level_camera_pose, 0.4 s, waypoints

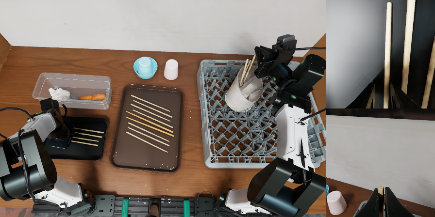R 335 512 466, -35 12 93, 94 1 35, 5. L -381 852 248, -13 99 1, 15 1 99, 15. Camera 869, 3 90 43, 100 -3 0
R584628366465512593594501535005 L405713312487599501515501599015

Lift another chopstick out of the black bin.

R584639363465511593594500535000 L405714311488599500515502599015
